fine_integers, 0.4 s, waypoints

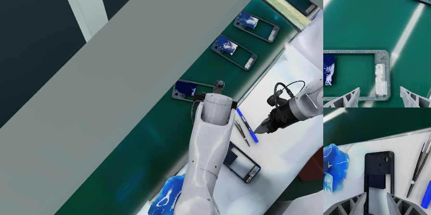R 269 -141 128, 28 59 -76, -1 -79 -62, 20. L 446 -155 50, 21 -39 -90, -87 -49 0, 40. Camera 331 253 1390, 17 -19 -97, -75 -66 0
26904,-14061,12804,-24580,1367,-3528,1988,44586,-15463,4968,24657,-14336,5708,4000

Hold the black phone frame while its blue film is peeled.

27483,-20246,15458,-21389,2096,-2776,2022,44996,-17094,2912,24529,-14329,5937,3952
